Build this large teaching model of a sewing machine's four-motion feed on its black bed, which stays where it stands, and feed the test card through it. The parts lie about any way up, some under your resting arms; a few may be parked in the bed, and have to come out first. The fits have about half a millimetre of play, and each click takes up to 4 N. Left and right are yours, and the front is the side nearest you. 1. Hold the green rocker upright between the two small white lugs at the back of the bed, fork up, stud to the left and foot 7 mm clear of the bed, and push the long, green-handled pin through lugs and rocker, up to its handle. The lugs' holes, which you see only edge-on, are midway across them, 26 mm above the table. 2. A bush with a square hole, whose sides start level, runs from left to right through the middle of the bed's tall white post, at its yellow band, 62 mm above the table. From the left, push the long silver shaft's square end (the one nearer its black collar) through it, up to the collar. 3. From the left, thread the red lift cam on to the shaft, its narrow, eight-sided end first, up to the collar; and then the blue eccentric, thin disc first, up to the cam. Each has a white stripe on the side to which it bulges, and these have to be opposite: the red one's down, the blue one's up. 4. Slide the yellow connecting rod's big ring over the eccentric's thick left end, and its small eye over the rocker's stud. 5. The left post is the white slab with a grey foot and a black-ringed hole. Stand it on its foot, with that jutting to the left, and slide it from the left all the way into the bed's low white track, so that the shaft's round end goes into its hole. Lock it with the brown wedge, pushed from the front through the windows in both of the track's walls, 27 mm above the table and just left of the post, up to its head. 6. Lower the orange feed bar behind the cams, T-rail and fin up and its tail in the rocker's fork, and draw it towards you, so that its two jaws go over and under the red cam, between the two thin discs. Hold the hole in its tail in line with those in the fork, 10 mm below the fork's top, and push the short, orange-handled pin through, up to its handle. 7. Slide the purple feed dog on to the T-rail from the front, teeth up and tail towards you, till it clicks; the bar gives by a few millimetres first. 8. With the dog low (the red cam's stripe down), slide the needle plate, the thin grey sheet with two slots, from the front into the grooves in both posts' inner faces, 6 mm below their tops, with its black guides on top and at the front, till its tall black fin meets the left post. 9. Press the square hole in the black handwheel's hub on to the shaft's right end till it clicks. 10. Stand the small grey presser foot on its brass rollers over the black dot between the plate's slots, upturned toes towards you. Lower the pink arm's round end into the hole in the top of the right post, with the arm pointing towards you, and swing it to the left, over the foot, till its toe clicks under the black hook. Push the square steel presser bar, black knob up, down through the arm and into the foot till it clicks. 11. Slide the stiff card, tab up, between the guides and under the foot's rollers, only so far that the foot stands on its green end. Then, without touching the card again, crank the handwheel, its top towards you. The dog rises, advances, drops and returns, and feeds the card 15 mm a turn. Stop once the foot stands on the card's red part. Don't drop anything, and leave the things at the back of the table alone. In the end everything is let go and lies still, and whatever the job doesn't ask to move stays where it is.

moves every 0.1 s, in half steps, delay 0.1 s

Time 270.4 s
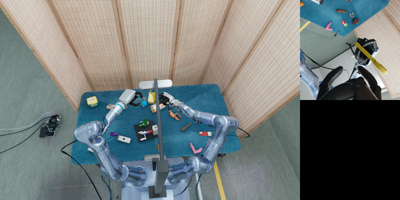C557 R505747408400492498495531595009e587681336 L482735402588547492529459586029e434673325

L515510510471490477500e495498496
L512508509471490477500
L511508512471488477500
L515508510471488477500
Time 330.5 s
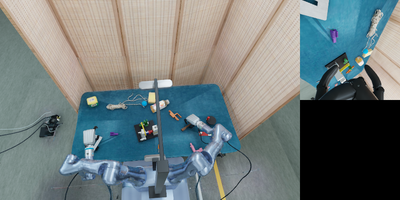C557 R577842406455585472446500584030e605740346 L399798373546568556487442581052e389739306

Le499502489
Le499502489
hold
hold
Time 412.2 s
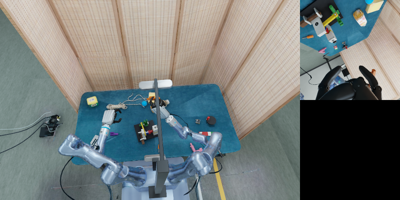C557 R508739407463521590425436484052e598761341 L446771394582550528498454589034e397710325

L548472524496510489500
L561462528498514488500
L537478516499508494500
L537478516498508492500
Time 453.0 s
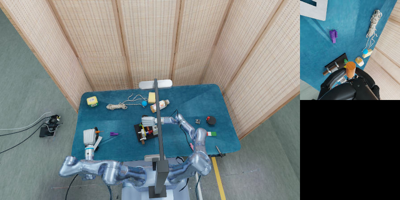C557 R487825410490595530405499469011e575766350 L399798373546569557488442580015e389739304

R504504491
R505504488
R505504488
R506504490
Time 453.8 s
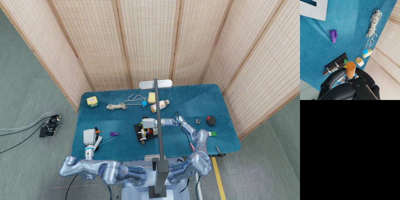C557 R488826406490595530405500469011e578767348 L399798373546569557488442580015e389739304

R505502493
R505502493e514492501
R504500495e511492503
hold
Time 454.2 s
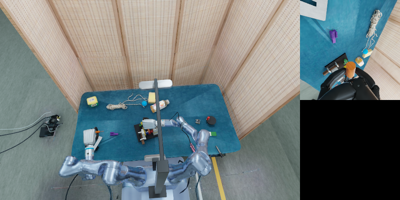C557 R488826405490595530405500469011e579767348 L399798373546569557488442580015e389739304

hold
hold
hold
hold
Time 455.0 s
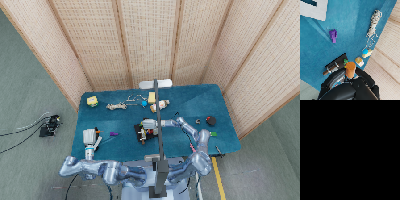C557 R489826404490595530405500469011e581767347 L399798373546569557488442580015e389739304

R503502494
R503502494
R502502492
R502504492
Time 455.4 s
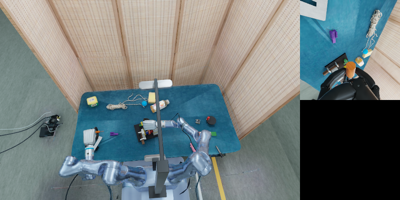C557 R489826403490595530405500469011e582767347 L399798373546569557488442580015e389739304

R502504495
hold
hold
hold
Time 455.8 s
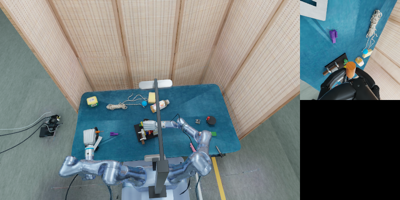C557 R489826402490595530405500469011e582767346 L399798373546569557488442580015e389739304

hold
hold
hold
R501502502
R499504503
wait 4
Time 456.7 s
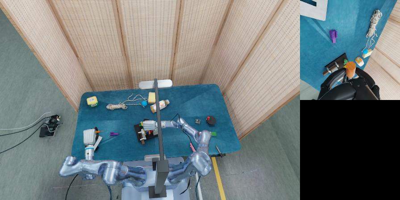C557 R489826402490595529405500469011e582767346 L399798373546569557488442580015e389739304

R502500503497502499494
R500498504495502498494
R499498507
R497498511
R497496506
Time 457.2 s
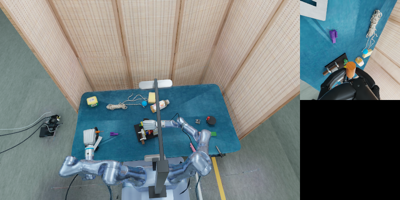C557 R489827403491596527405500469011e581767347 L399798373546569557488442580015e389739304

R499496503
hold
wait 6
R497498504
R497498506
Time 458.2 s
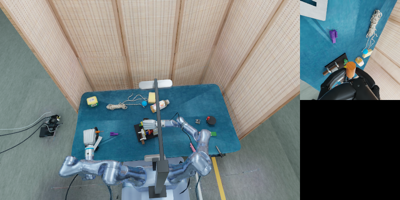C557 R489826404491596527405500469011e581766348 L399798373546569557488442580015e389739304

R497498506
R497498504
hold
hold
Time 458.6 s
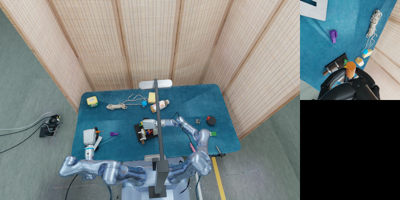C557 R489826404491596527405500469011e580766348 L399798373546569557488442580015e389738305

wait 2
L512506525490498499490
L526512552480494497490
L533510564479496496490
L532512562476496495490
L530514563476494497490
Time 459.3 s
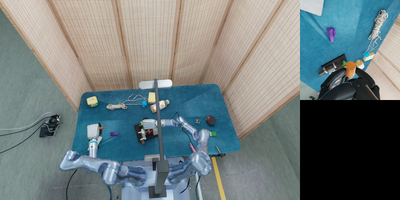C557 R489826404491596527405500469011e580766348 L405801384545575547483455588015e390732313

L531512556479496496490
L526516543474496494490
L519520531468492495490
L523518524468492495490
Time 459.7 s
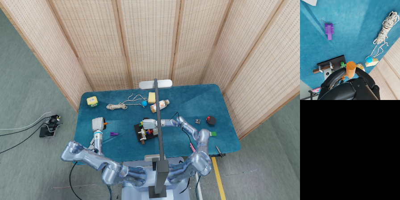C557 R489826404491596527405500469011e580766348 L410804394546582534478473594015e394724323

L525520516467492493490
L544518501469494494490
L559514488474494494490
L560512485478496494490
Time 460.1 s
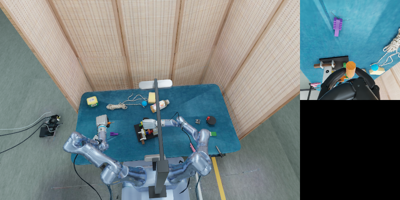C557 R489826404491596527405500469011e580766348 L418808394548586518473495596015e400716331

L546508488482496496490
L538506490486496499490
L532506491489498497490
L526506493492498498490
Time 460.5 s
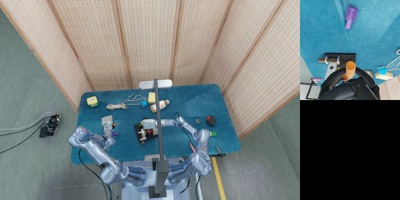C557 R489826404491596527405500469011e580766348 L425810392549587511471505595015e405713336

L521504493493498499490
L520502496
L516502496495500498490
L513504495495500498490
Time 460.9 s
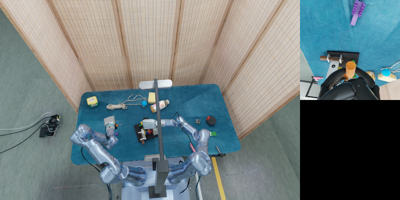C557 R489826404491596527405500469011e580766348 L429811391550586508470509595015e407713339

L514502497495500498490
L512502498
L509502500
hold
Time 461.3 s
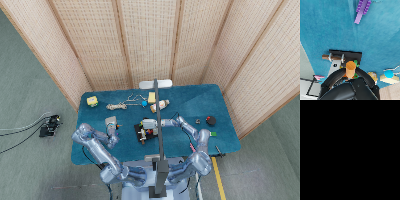C557 R489826404491596527405500469011e580766348 L432811390550586505470512594015e409712340

hold
hold
L523512512
L548526524
L555528525
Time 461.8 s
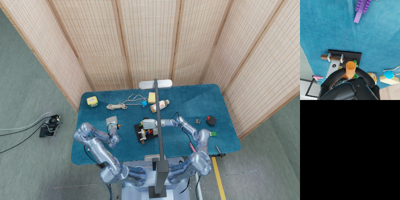C557 R489826404491596527405500469011e580766348 L435813392550586505469512594016e411715342

L552528524
L554530527
L554528523
L551528522
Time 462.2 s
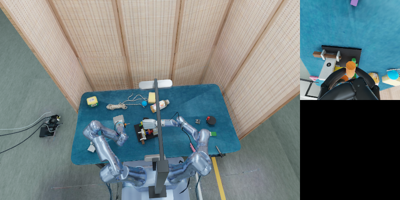C557 R489826404491596527405500469011e580766348 L447819398550586505470512595016e420723350

L553530525
L552528524
L548526521
L543524520
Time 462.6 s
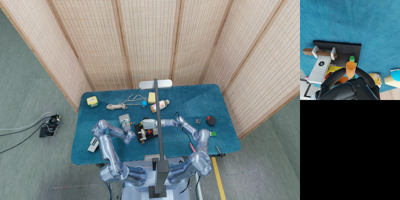C557 R489826404491596527405500470011e580766348 L455824402550586505469512594016e428729353

L544522517
L533520514
L523512508
L519508505
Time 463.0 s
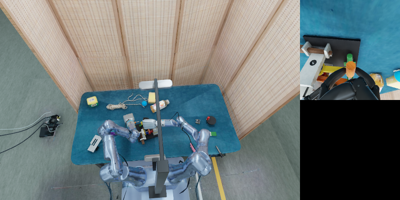C557 R489826404491596527405500470011e580766348 L462828405550586505469512594016e434734355

L519504505
L519504505
L516504505
L516504505
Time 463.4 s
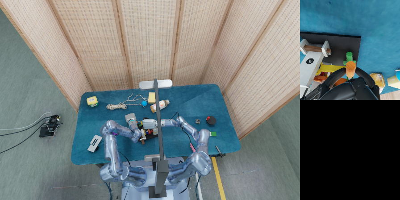C557 R489826404491596527405500470011e580766348 L465829407550586505469512594016e437735356

L516504505
L516504505
L511502503
L507502501
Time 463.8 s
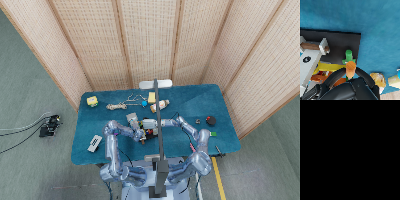C557 R489826404491596527405500470011e580766348 L468829408550586505469512594016e439736356

hold
hold
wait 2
L507500501
L513500499
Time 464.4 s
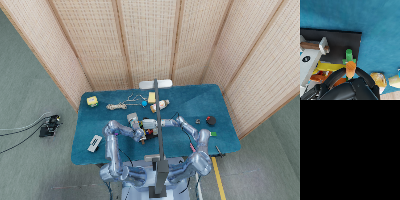C557 R489826404491596527405500470011e580766348 L468830408550586505470512594016e440736356

L515500498499500498490
L507500501
hold
hold
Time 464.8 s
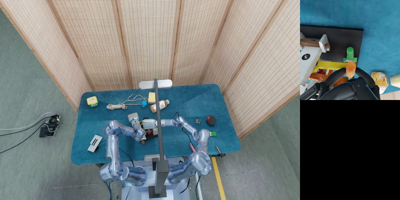C557 R489826404491596527405500470011e580766348 L471830408551586505470513594016e441736356

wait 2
L504500500
L505500502
L505500502
L505500502
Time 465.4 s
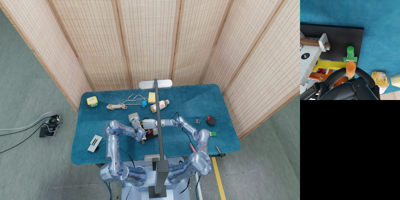C557 R489826404491596527405500469011e580766348 L471830408551586505470513594016e441737356

L507500501
L505500502
L504500503
L505500502
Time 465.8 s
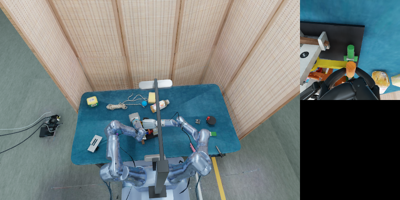C557 R489826404491596527405500469011e580766348 L473830408551586505470513594016e442737356

L506500503
L505500502
L505500502
L507500501
